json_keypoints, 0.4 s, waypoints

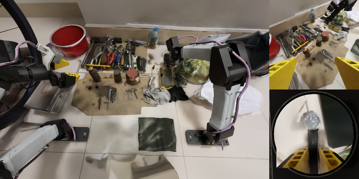R 510 -229 9, 49 -8 -87, -17 -99 0, 26. L 248 297 245, 58 -59 -57, -71 -70 0, 94. Camera -33 3 613, 46 2 -89, 3 -100 -1
{"right": {"points": [450.8, -219.5, 112.9, 514.0, -206.8, 9.1, 506.3, -252.1, 9.1]}, "left": {"points": [178.2, 367.1, 313.2, 207.4, 256.7, 245.4, 288.0, 336.9, 244.9]}}

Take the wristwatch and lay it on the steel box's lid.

{"right": {"points": [459.2, -220.0, 122.3, 519.0, -220.4, 17.8, 515.7, -240.1, 17.9]}, "left": {"points": [177.2, 345.5, 318.9, 207.3, 235.7, 250.4, 287.4, 316.8, 250.4]}}
